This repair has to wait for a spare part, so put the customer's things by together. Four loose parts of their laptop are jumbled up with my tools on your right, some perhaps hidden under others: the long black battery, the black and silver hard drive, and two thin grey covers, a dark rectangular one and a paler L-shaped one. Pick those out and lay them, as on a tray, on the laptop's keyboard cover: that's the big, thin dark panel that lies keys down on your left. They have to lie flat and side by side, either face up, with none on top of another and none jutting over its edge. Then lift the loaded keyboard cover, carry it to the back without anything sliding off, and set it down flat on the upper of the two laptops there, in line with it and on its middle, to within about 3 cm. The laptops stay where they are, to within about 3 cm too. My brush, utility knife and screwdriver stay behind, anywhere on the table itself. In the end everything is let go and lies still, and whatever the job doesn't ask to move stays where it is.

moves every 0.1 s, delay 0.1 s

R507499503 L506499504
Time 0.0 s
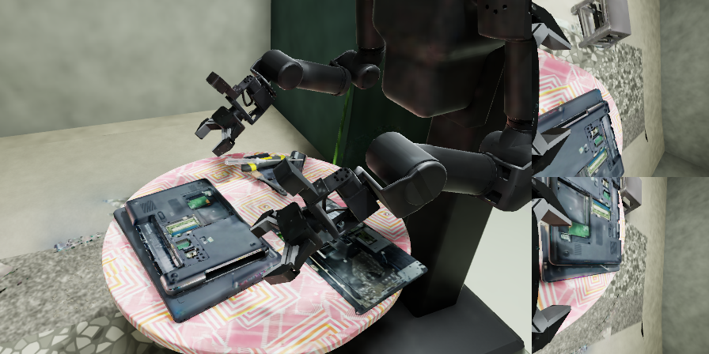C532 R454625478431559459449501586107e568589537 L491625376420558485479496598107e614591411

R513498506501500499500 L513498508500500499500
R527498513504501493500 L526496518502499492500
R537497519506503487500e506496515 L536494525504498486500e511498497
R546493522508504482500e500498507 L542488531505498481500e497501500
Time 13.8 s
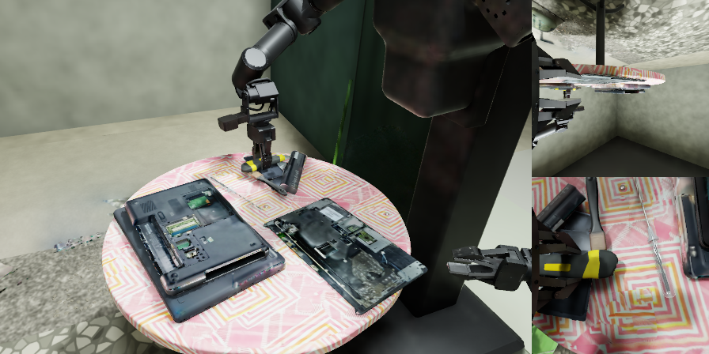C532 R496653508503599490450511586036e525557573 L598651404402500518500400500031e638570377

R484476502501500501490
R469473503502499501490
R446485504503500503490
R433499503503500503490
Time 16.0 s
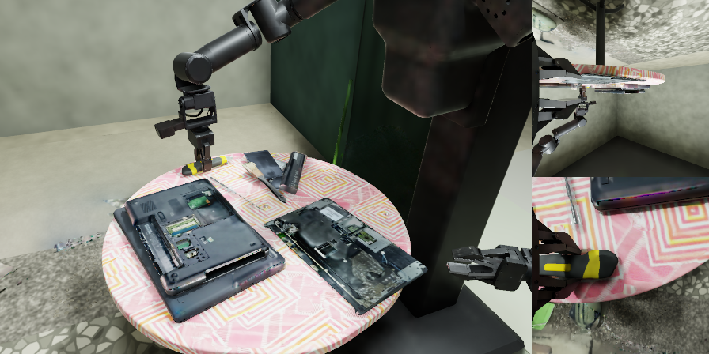C532 R450658512500600500448500586037e502556543 L598651404402500518500400500031e638570377

R502492500500501500513
R503484500
R515480494500513502500
R527482489500525504500
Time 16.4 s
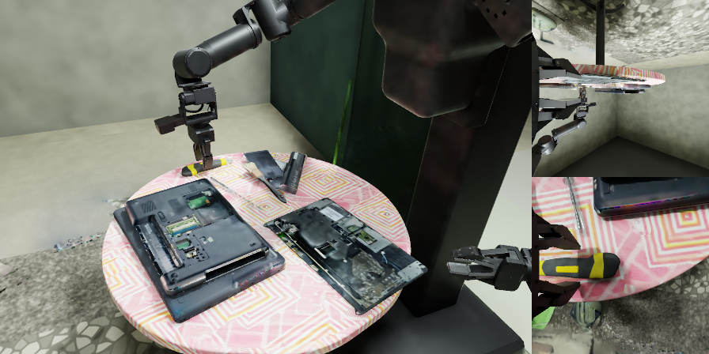C532 R451653511499600500451499587051e504556546 L598651404402500518500400500031e638570377

R540488488500535504500e547531538
R545489488501542504500e556531538
R552491489502544502500e560530533
R556494488501541502500e558527523
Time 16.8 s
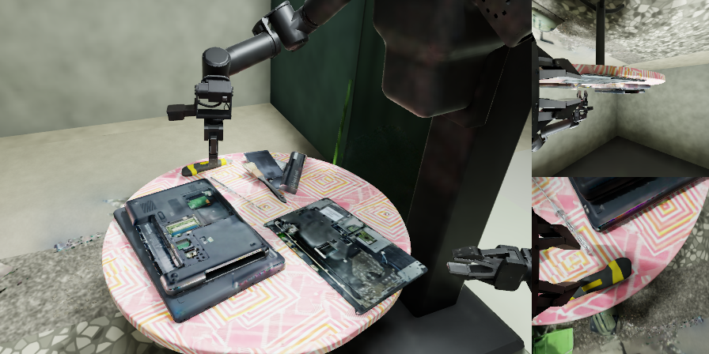C532 R461648505492600503496497600051e519566556 L598651404402500518500400500031e638570377

R551495485500537503500
R547494483500536503500
R545493483499535503500
R544493482499534503500
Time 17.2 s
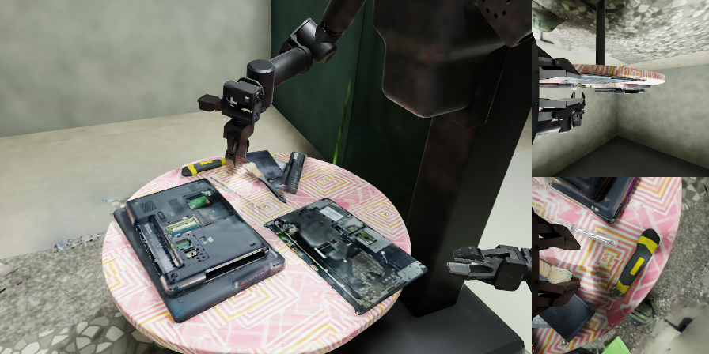C532 R478645500489599510551497586051e537575560 L598651404402500518500400500031e638570377

R539499485500528502500
R533502490502525503500e457482497
R524509495502515501500e470489494
R512513499501505500500e484494496
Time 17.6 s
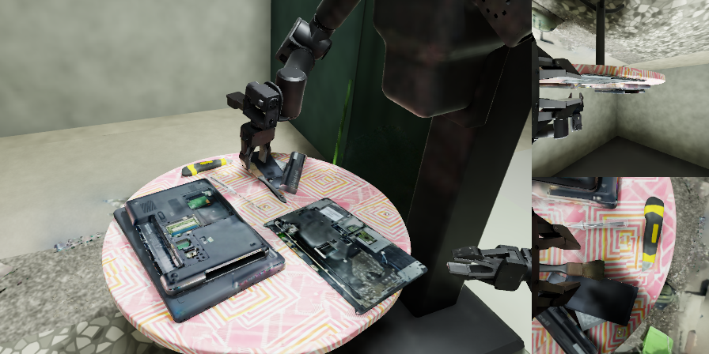C532 R491645495489599513579501561051e533574560 L598651404402500518500400500031e638570377

R503508502
R501502503
R502500502
R502500502
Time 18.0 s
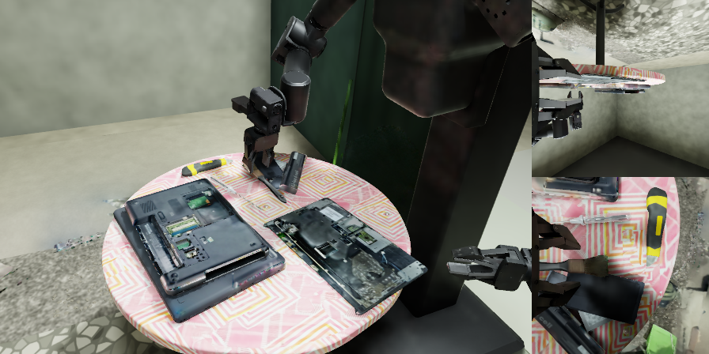C532 R492647495489598514580501560051e529572558 L598651404402500518500400500031e638570377

R502500501
R502500501
R502500501
R502500501
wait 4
R500503500501500500493
R499506500501500500493
R499508500500500501495
R498507500e493496499
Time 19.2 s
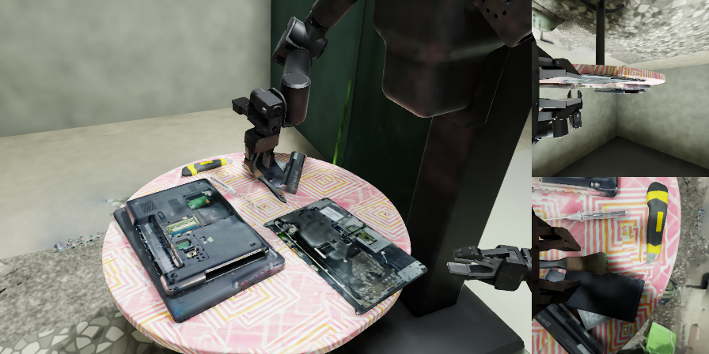C532 R492649496490598515581500559045e529572558 L598651404402500518500400500031e638570377

R500507500e491495499
R496506501
R497507501
R498508501
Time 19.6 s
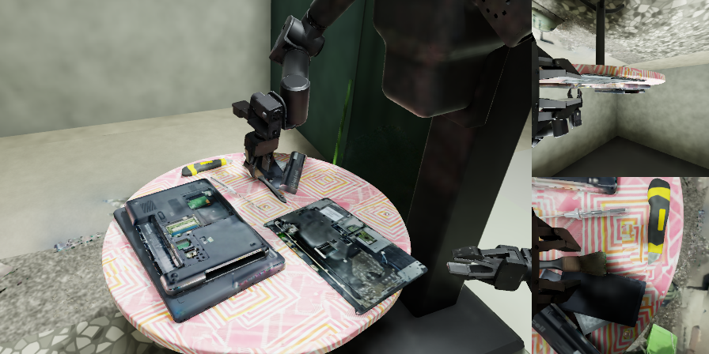C532 R492652496489598514581500559045e527572558 L598651404402500518500400500031e638570377

R500506500
R500503499e493497498
Re492496498
R497498499
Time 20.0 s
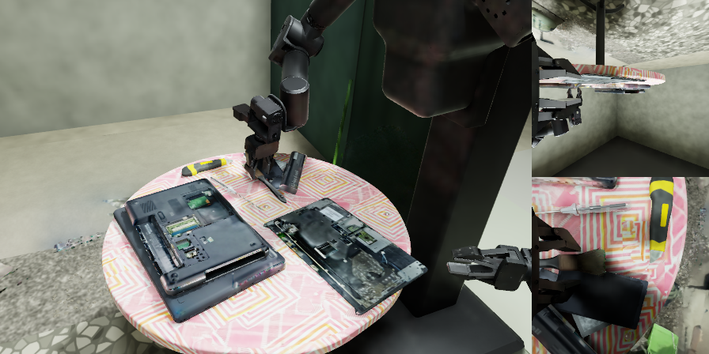C532 R493654496490598514581500559045e527571557 L598651404402500518500400500031e638570377

R498499499
hold
hold
R499500500500499500469
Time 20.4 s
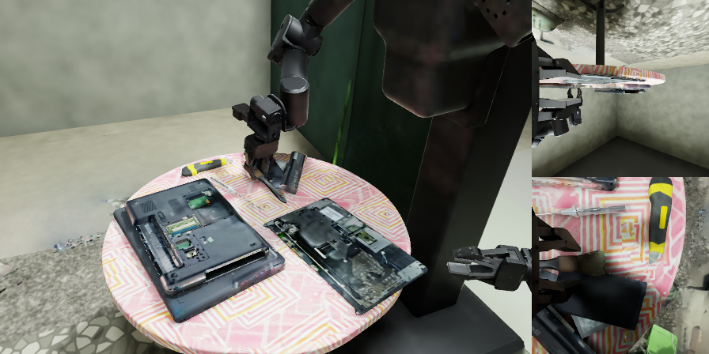C532 R492653496489598514581500559045e526571557 L598651404402500518500400500031e638570377

R500500500500499500469
R500500500501500500479
R500500500500500500483
R500500500500500500483
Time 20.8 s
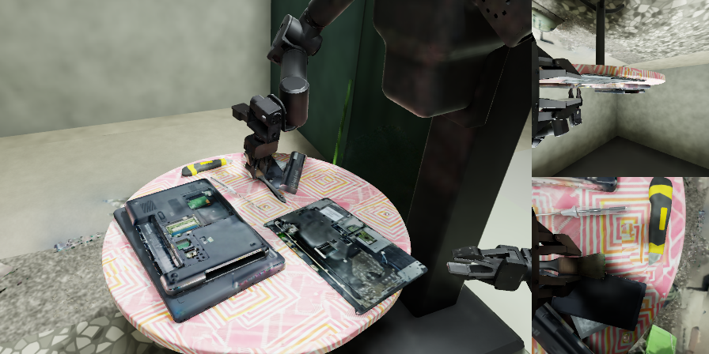C532 R492653496489598515580500560032e525571557 L598651404402500518500400500031e638570377

R500500500500500500483
R500493500
R499486500
R483487499496499498490
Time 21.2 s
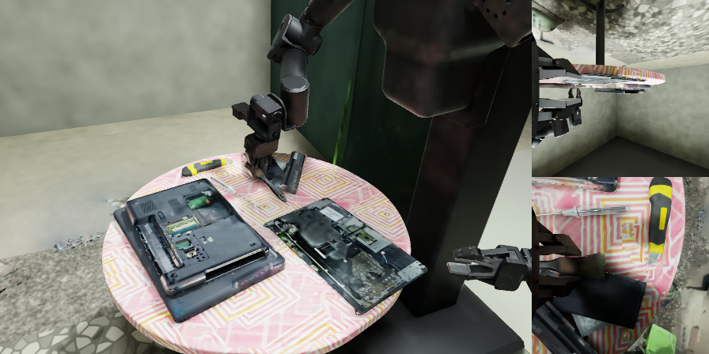C532 R492652496489598515580500560032e525570558 L598651404402500518500400500031e638570377

R469491498492497495490
R457499499491497495490e483483505
R456508499491498495490e484488498
R470515501495499497490
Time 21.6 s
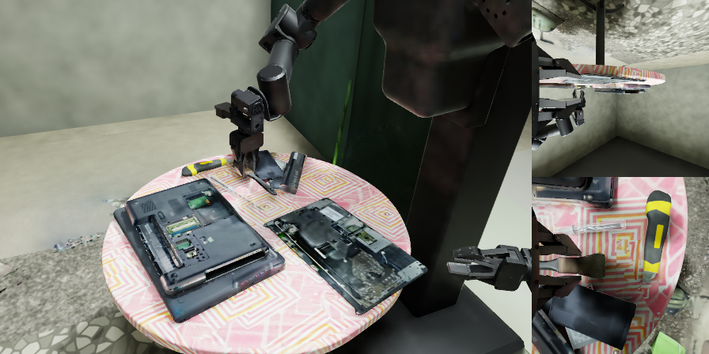C532 R482651495498600503577500564032e521566560 L598651404402500518500400500031e638570377

R484518502498500499490
R498516498
R500511499
R501506499
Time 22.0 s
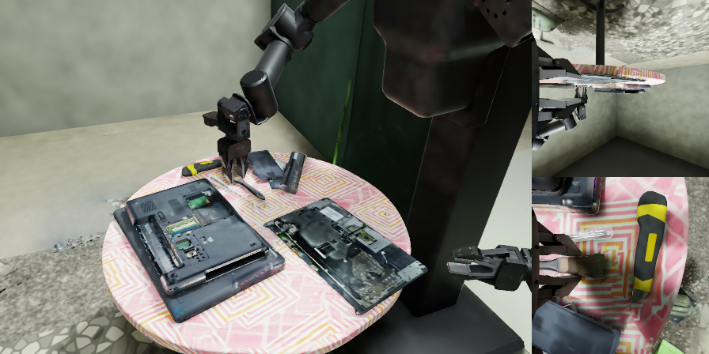C532 R476657495500600500577500564032e519566558 L598651404402500518500400500031e638570377

R501503499
hold
hold
hold
R501500499499500500516
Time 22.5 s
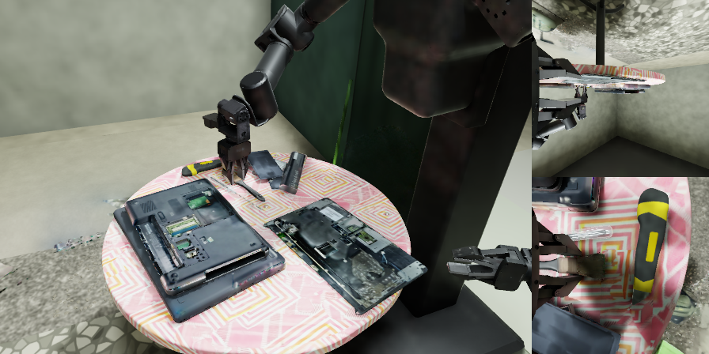C532 R476658495500600500577500564032e519566558 L598651404402500518500400500031e638570377

R501499499499500500516
R502491500500500500513
R502483501
R510480503501487499500
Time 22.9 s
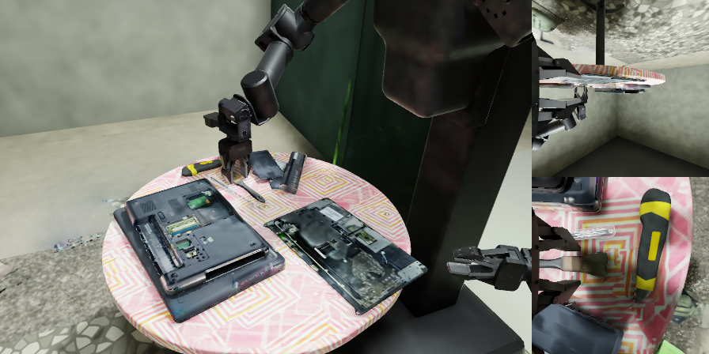C532 R477656495500600500577500564046e519565559 L598651404402500518500400500031e638570377

R519481504502474498500
R525487506504468498500
R526491506504465498500
R527493506505464498500
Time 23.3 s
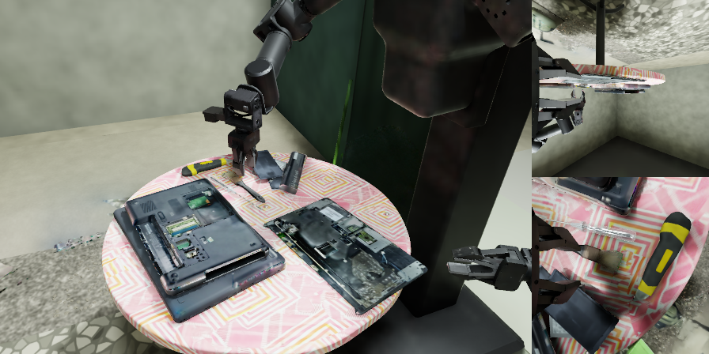C532 R485650496502600504548496588046e518559564 L598651404402500518500400500031e638570377

R525493506505464499500
R526493505505464499500
R526493506505465500500
R526493505505465501500
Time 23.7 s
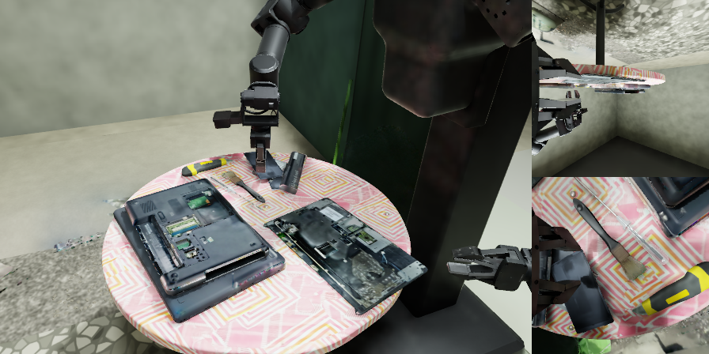C532 R496648498500599512497488599046e516555566 L598651404402500518500400500031e638570377

R527493505505464501500
R526493504504464502500
R526493504504464502500
R527492505504464502500
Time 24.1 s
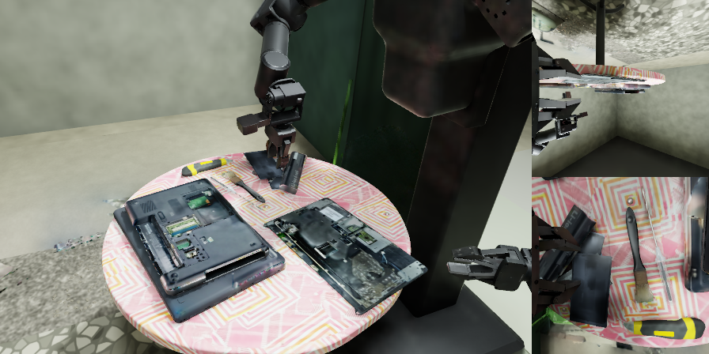C532 R507645500490598516448481583046e514553566 L598651404402500518500400500031e638570377

R527492503503464503500
R525495502502464504500
R524497502502464504500
R519506502502471502500
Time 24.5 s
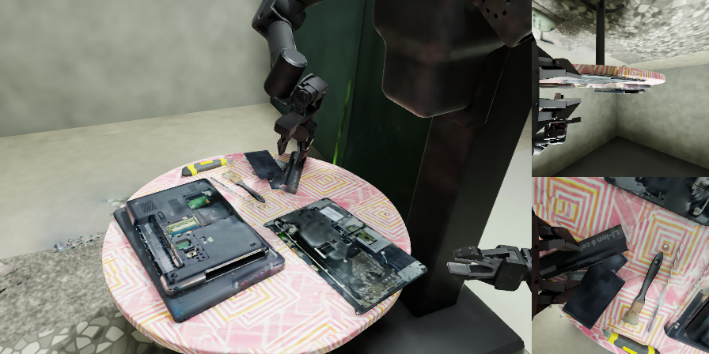C532 R517643502476596512415473545046e513553565 L598651404402500518500400500031e638570377

R513515502501478502500
R504517502500489501500
R502515503501497499500
R499508501
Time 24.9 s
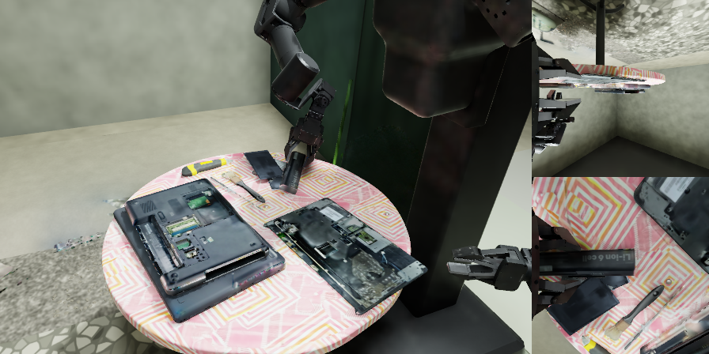C532 R520648503472596506407471521046e513555563 L598651404402500518500400500031e638570377

R501503500
hold
hold
hold
R501503501500500499526
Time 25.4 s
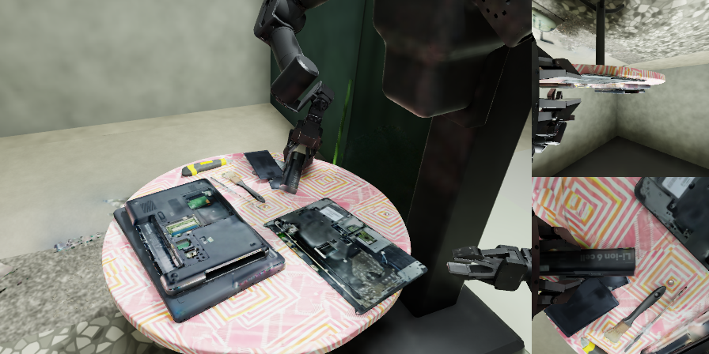C532 R520649503472596507407471521046e513555562 L598651404402500518500400500031e638570377

R500506501500501499526
R499508501500501499518
R499508500500501499505
R499507500501501499500
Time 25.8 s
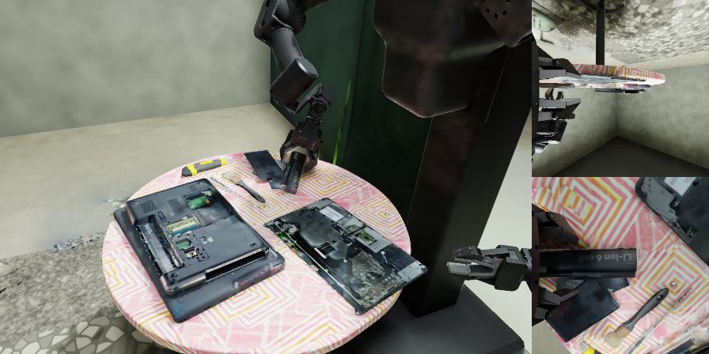C532 R520652504473596507406472522072e513556562 L598651404402500518500400500031e638570377

R499507500
R500505500
R499505501
R499507500
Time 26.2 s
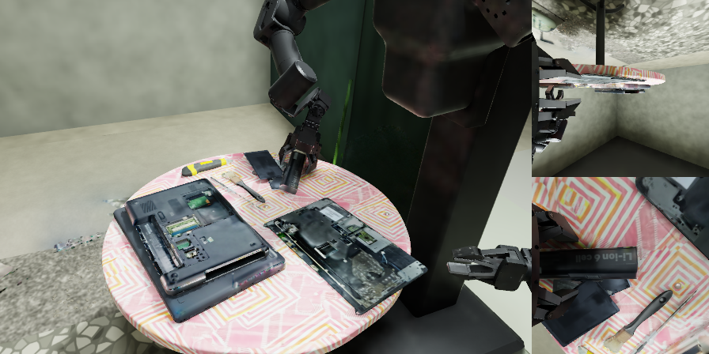C532 R519654504474596508406473522072e513557561 L598651404402500518500400500031e638570377

R498508500
R499507500
R499504500
hold
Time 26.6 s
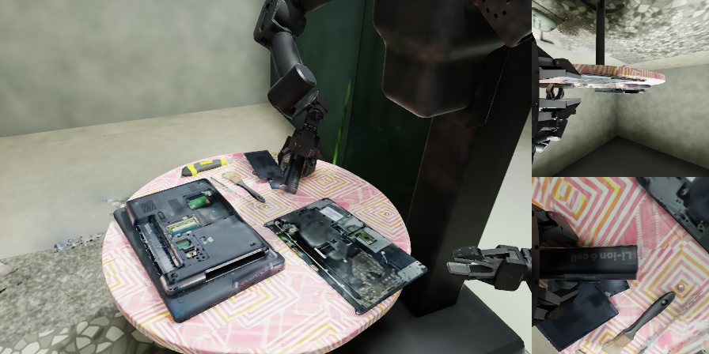C532 R519657504474596508406473522072e513557561 L598651404402500518500400500031e638570377

hold
hold
hold
R500500500500501499470
R500500500500501499470
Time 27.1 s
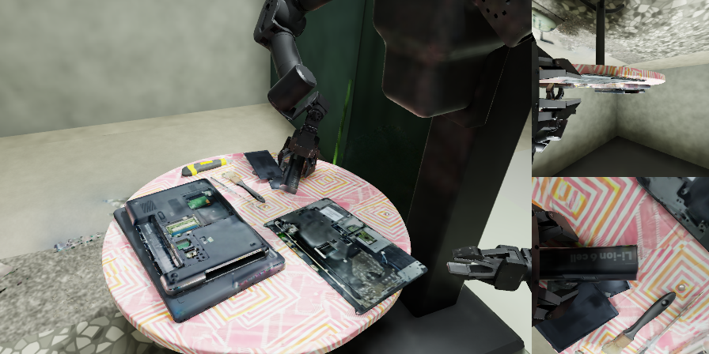C532 R519657504474596508406473522068e513557560 L598651404402500518500400500031e638570377

R499500499500500500478
R499499499500500500489
R499499499500500500488
R499499500500500500488
R499492499
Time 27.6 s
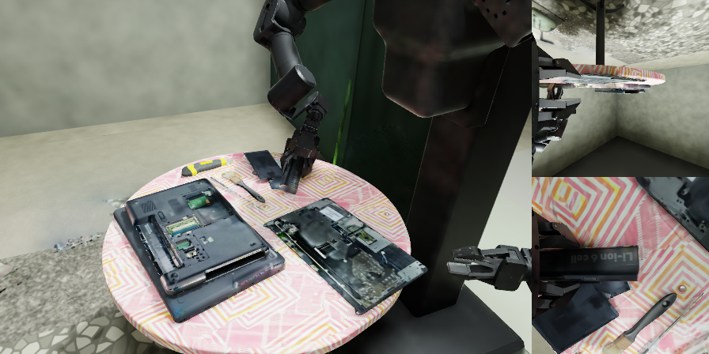C532 R519657504475596509406473523054e513557560 L598651404402500518500400500031e638570377

R500484498
R504483480498504499490
R508485463497508498490
R512491445496514496490
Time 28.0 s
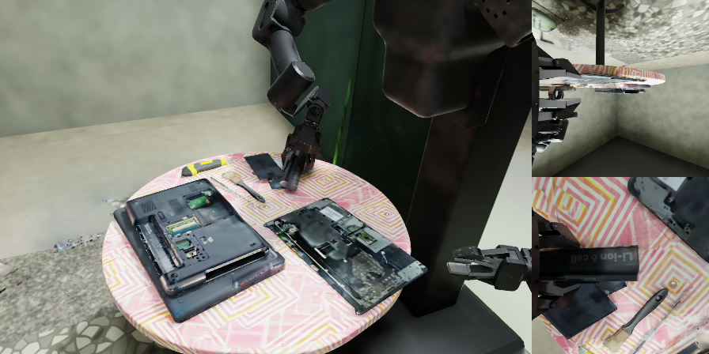C532 R520652499476597509407475527054e512558558 L598651404402500518500400500031e638570377

R514496440495518495490
R516498437495518494490
R517499438495518494490
R516499436495519494490
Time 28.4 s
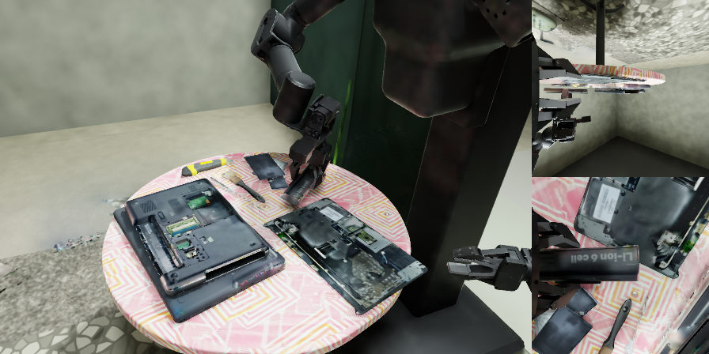C532 R526649475485599508415484550054e512567543 L598651404402500518500400500031e638570377

R517498438495519494490
R516498438495518494490
R517498439496518494490
R515500447496515495490
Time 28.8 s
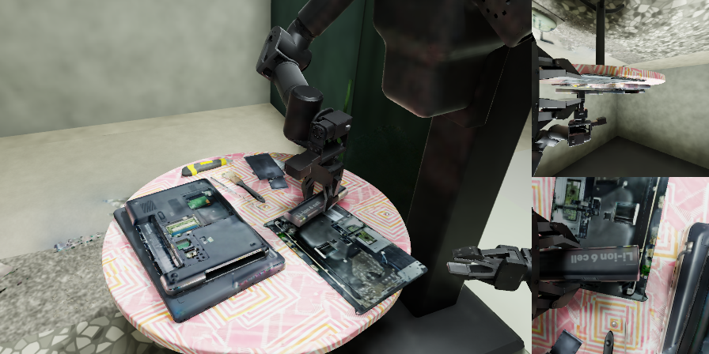C532 R532649450495600503431494572054e516574527 L598651404402500518500400500031e638570377

R514502454497512496490e505503465
R508511473498508497490e500498475
R503518486
R500519498
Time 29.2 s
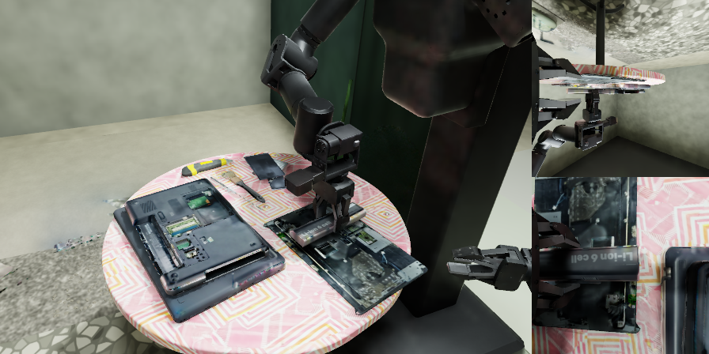C532 R536651434500600499442501582054e519576515 L598651404402500518500400500031e638570377

R502512499
R502506500
R502502500e497497498
R502500500e496497498
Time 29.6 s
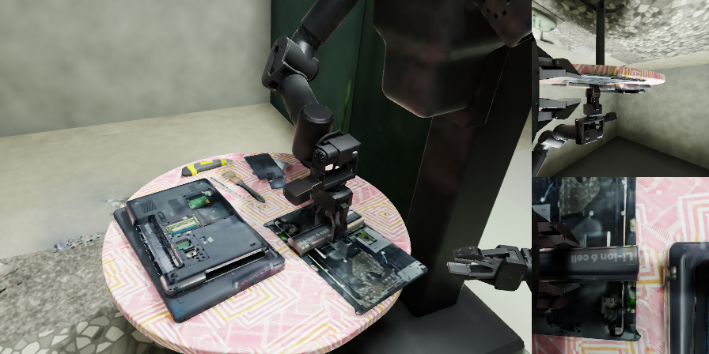C532 R536656434500600500443500582054e519576513 L598651404402500518500400500031e638570377

hold
hold
hold
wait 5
R500500500500500500540
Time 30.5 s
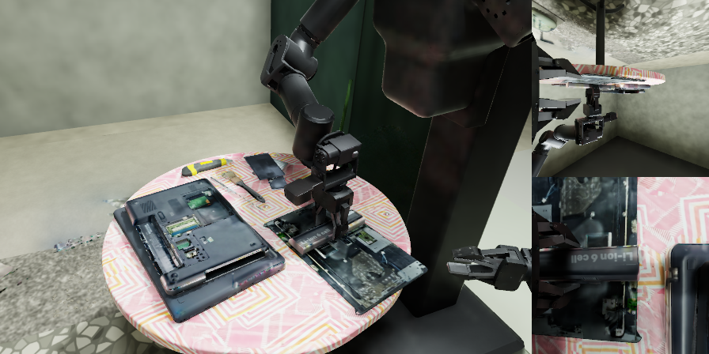C532 R537656434500600500442500582054e518576513 L598651404402500518500400500031e638570377

R500500500500500500540
R499493501500500500539
R499485502500500500520
R490485517499496501508e481487517
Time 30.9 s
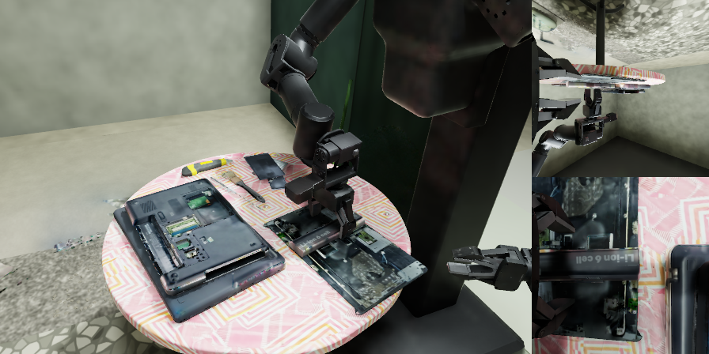C532 R537654434501600500442501582097e517575515 L598651404402500518500400500031e638570377

R482488532498491501500e474481531
R472496549496482503500
R472500555493475503500
R469502561494472504500
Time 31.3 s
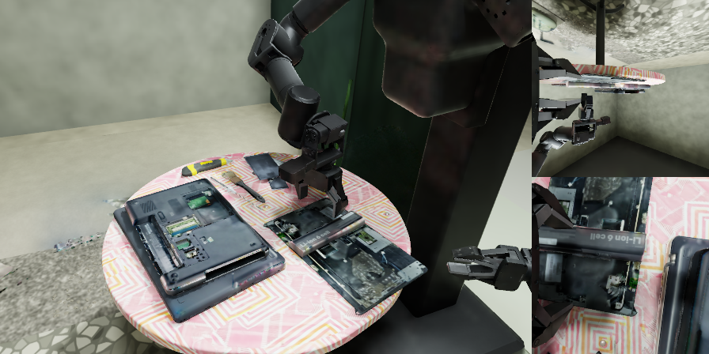C532 R530650447500600493428505569102e509567527 L598651404402500518500400500031e638570377

R469501560494472503500
R469501559494473503500
R469501561494473504500e502469554
R471501561494472503500e509468554
